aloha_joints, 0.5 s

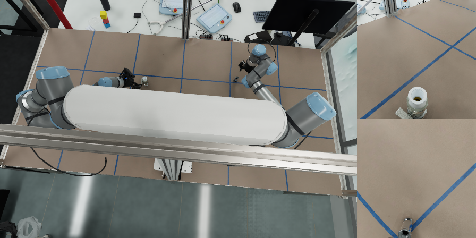R joints 62 -70 88 -84 127 81, 607 -481 125, 1 -2 -100, -71 -70 0, 87. L joints -36 -92 -99 -163 -95 -30, 479 311 132, 49 -51 -71, -71 -70 0, 88. Camera -266 -24 1541, 32 1 -95, 8 -100 2
[-0.633, -1.613, -1.720, -2.840, -1.665, -0.523, 1.00, 1.083, -1.214, 1.536, -1.465, 2.211, 1.408, 0.99]

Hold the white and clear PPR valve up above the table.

[-0.633, -1.613, -1.720, -2.841, -1.665, -0.523, 1.00, 1.015, -1.166, 1.516, -1.442, 2.203, 1.598, 0.99]
